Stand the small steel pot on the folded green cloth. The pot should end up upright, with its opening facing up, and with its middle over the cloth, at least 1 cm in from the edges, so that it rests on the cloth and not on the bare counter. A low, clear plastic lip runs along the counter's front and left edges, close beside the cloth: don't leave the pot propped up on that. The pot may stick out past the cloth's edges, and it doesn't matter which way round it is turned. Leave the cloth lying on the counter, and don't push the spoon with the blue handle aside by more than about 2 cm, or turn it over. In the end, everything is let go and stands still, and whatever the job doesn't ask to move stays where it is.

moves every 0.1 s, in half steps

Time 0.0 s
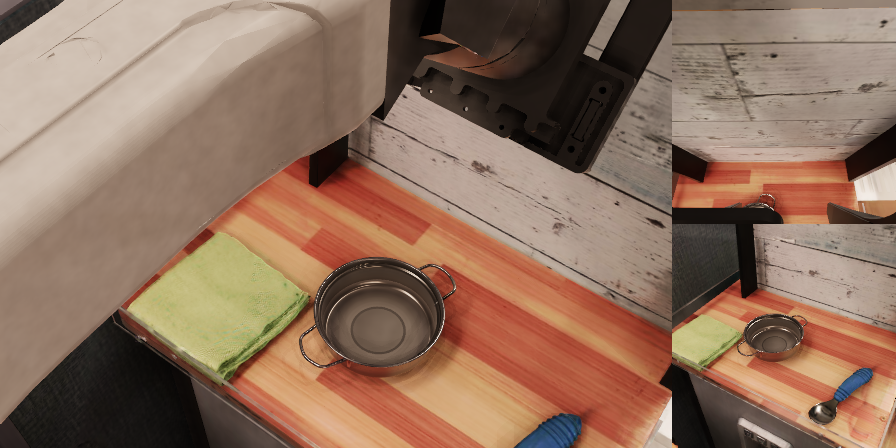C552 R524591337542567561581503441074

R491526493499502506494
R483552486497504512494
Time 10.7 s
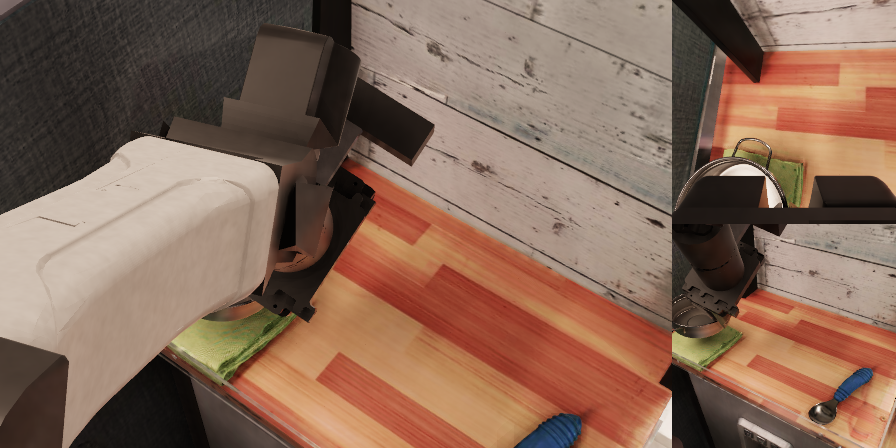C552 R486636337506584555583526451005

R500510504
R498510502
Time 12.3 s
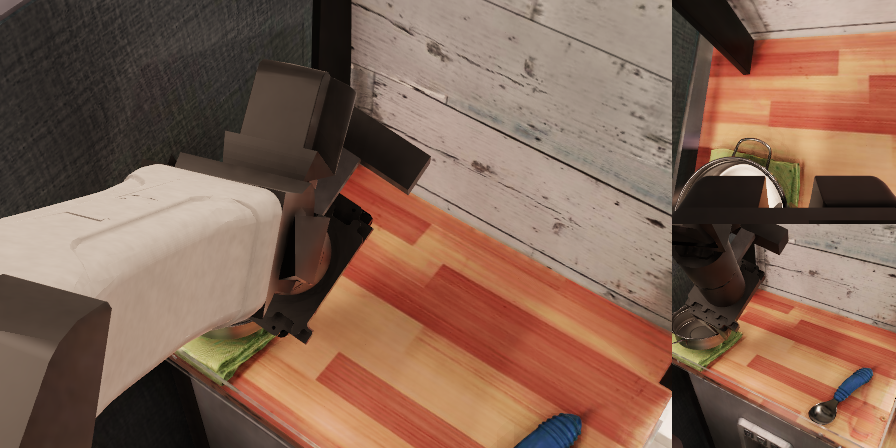C552 R486643336507584554582526449005

R501514510
R501504512506500499495
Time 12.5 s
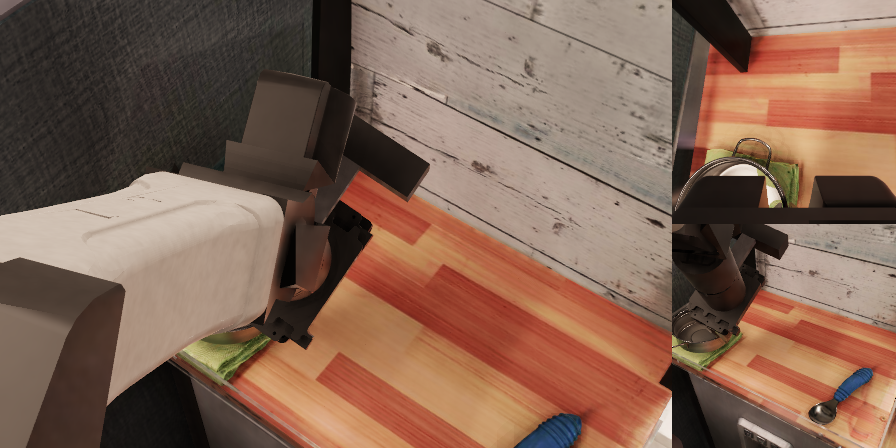C552 R486644336507584554582526449005

R501500510
R501498506
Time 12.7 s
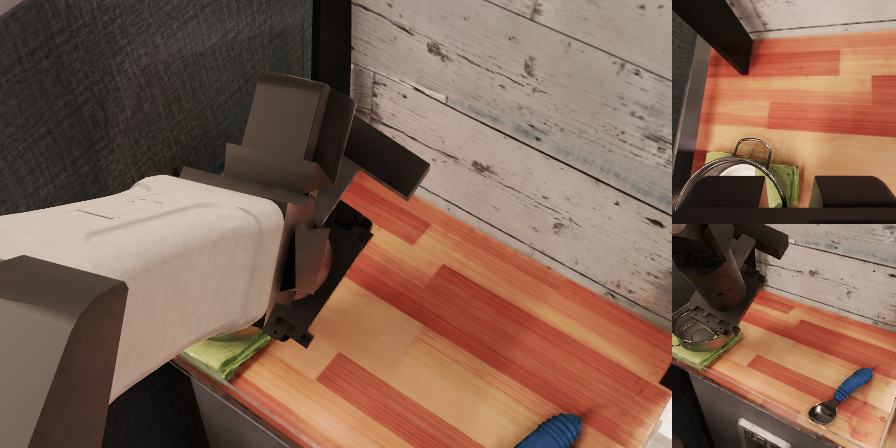C552 R486644337507583555582526450005

R500498504
hold
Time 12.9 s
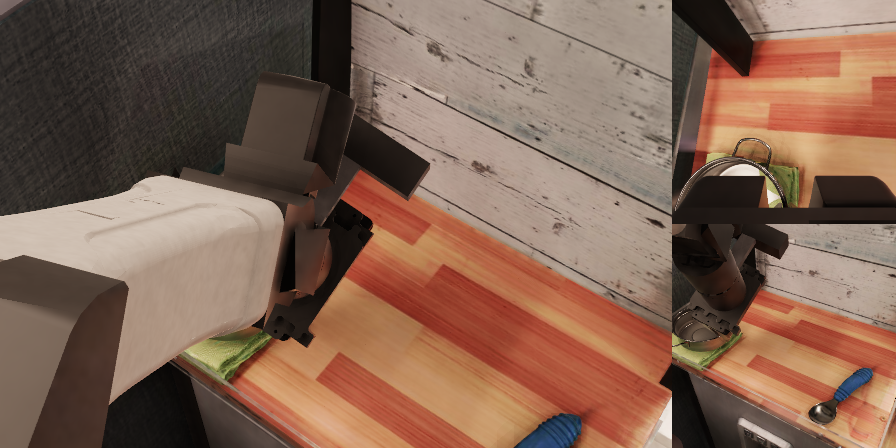C552 R486644337507583555582526450005

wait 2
R500500502500500500514
R500500500500500500512
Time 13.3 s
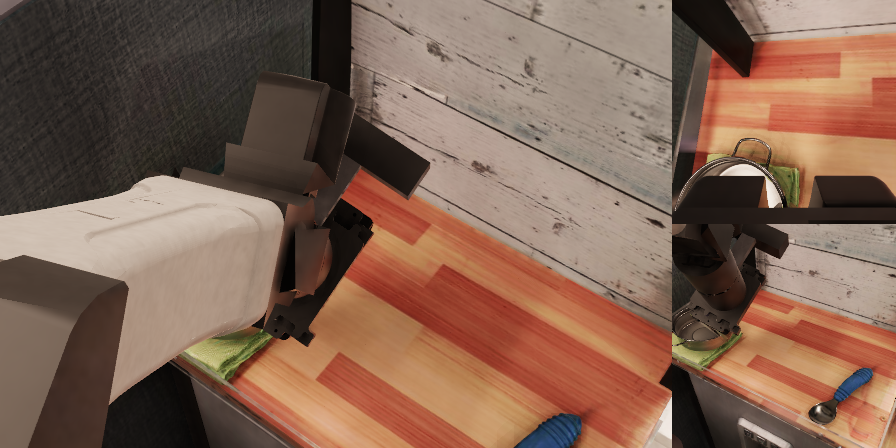C552 R486644337507583556582526450005

R500500500500500500512
hold
